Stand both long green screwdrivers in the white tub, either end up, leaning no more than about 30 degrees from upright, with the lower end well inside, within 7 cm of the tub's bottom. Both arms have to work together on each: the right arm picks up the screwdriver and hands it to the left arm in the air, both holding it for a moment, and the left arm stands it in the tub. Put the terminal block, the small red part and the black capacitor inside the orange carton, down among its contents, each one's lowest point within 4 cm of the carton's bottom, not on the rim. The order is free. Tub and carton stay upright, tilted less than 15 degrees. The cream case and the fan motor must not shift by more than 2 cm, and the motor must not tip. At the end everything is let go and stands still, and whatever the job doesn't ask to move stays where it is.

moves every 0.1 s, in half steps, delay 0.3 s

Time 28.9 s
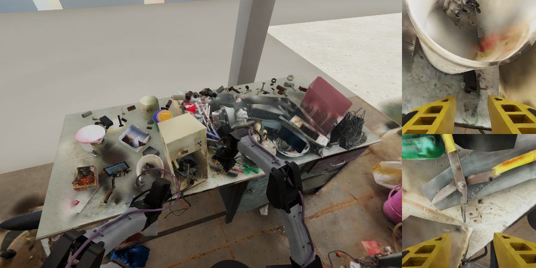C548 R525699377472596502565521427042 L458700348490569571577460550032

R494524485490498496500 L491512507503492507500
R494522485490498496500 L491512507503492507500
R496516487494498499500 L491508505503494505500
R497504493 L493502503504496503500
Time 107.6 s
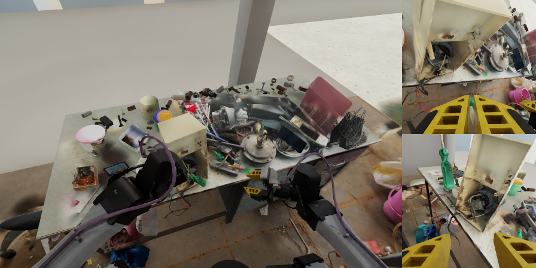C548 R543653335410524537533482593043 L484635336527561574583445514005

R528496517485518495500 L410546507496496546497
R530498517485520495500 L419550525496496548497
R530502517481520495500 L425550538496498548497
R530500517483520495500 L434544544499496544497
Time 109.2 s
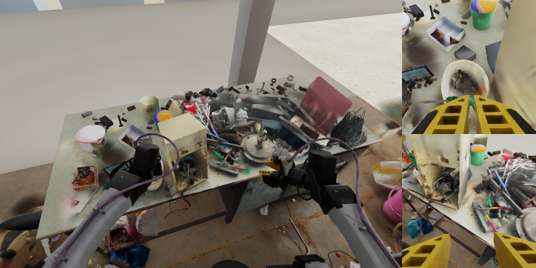C548 R559648347432545558564497577043 L451657357483561577598502520005

R534506516480522497500 L494546501503496505497
R525508510484516497500 L496530501503496505497
R521506508486514498500 L496528499
R517506507488512498500 L496532497
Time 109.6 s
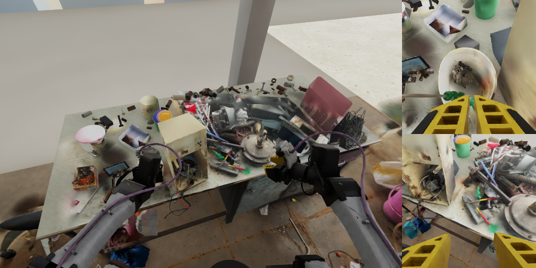C548 R565647351441552562573501568043 L450669357481561577598504521005

R517502509490512500500 L495540493
R517502509492512501500 L495540493497498506497
R515502507492510501500 L495538495497498504497
R515500509492510499500 L495538495497498504497
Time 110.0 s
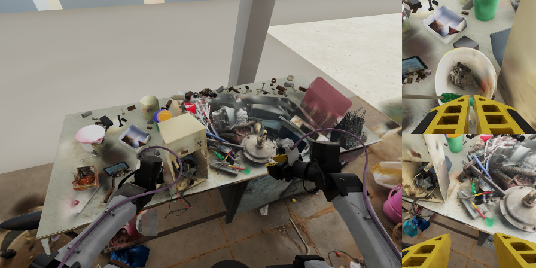C548 R567647352446556562577503564043 L451671357481559578598503521005

R515500509492510499500 L495538493495496505497
R513500506494508501500 L495534493495496505497
R510504504496506501500 L495530493495498505497
R508504501496506501500 L493528495495496505497
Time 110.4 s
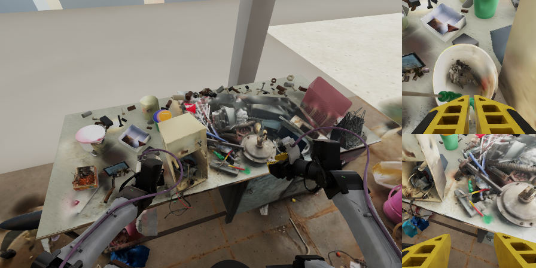C548 R569647353449559563579504561043 L451674357481559579598503521005

R506502503 L491526494493496505497
R504502503 L491524494493496505497
R504502503 L491526492493496505497
L493522493493496505497
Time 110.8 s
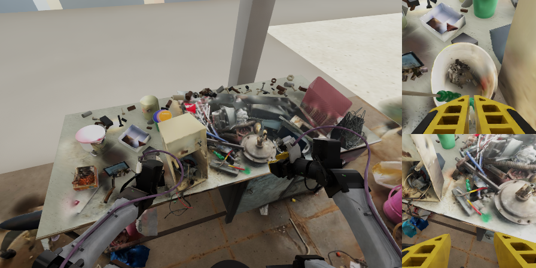C548 R570647353450560563580504559043 L451675357482558579598503520005

L493516493
L497508495
L499504496
L499504496
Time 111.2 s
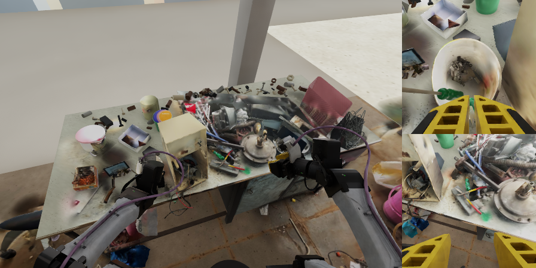C548 R570647354451560563581505558043 L451677357480559578597505522005

L501504496
L500504498
L500504498
hold
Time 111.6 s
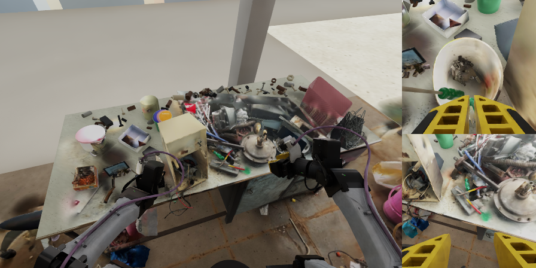C548 R570647354451560563581505558043 L450677357479560577597506522005

hold
L500502498500502500521
L500502500500502500521
L500502500500502500516
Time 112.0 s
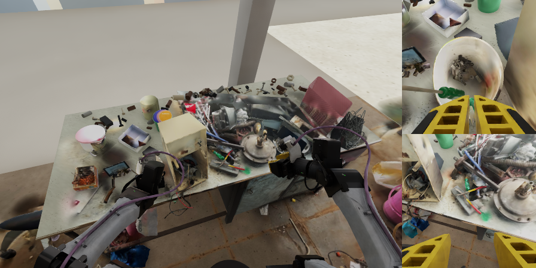C548 R570647354451560563581505558043 L450677356478560577597506522005

hold
hold
hold
L503476492
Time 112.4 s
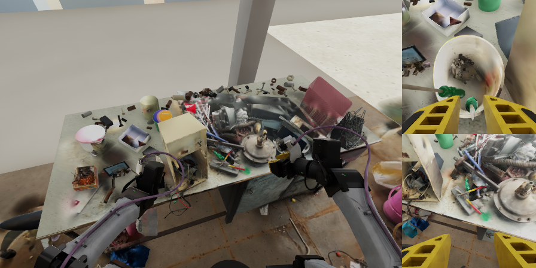C548 R570647354451560563581505558043 L450678356478560577597506522024

L507456485
L509422469
L513390460
L500390441
L484414424
L470452414496494501500
L469470422493494503500
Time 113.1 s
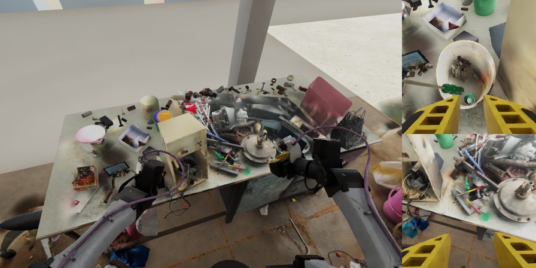C548 R570647354451560563581505558043 L453668352481559578598505519024

L472476437493494503500
L476482447495494503500
L481482456496494501500
L484478463
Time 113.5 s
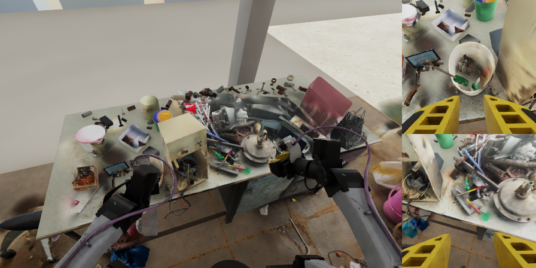C548 R570647354451560563581505558043 L450659341482559579598504520024

L485478469
L486476475
L488474478
L490474478
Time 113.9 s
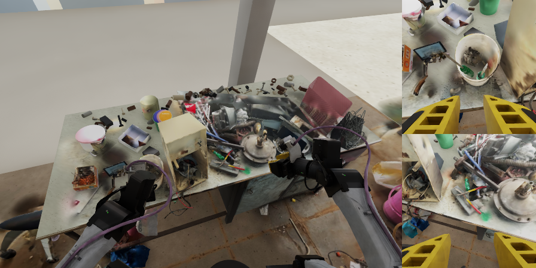C548 R570647354451560563581505558043 L448659335480561577598506520024

L490472478
L490474484
L492476488
L493480493
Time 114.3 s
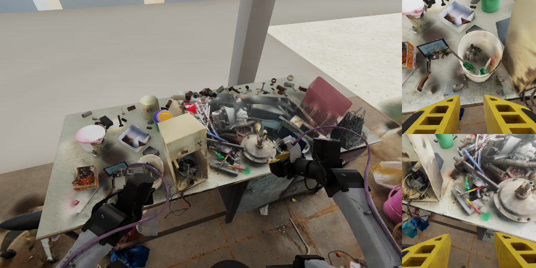C548 R570647354451560563581505558043 L447658332480562576598506520024

L495480495
L494478497
L494478497506498499500
L494482497
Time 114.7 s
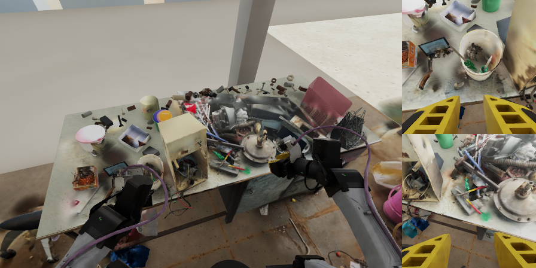C548 R570647354451560563581505558043 L447658331480562576598506520024

L496488497
L498496500
hold
hold
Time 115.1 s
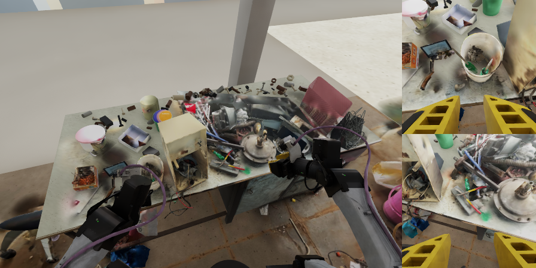C548 R570647354451560563581505558043 L446655330480560578598505522024

hold
hold
hold
hold
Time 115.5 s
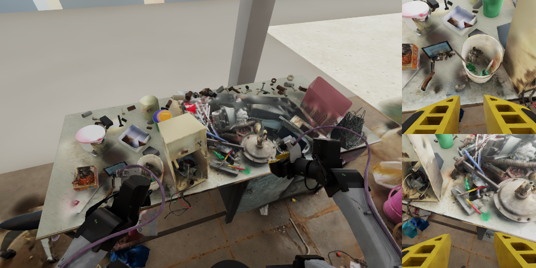C548 R570647354451560563581505558043 L446655330480559578597505522024

hold
hold
hold
hold
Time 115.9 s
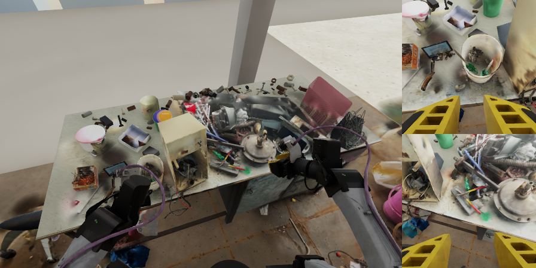C548 R570647354451560563581505558043 L446655330479560578597505522024

hold
hold
hold
hold
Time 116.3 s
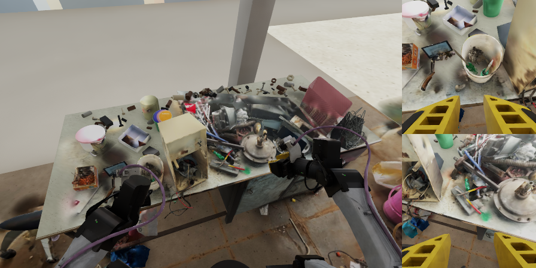C548 R570647354451560563581505558043 L446655330479560578597505522024

done
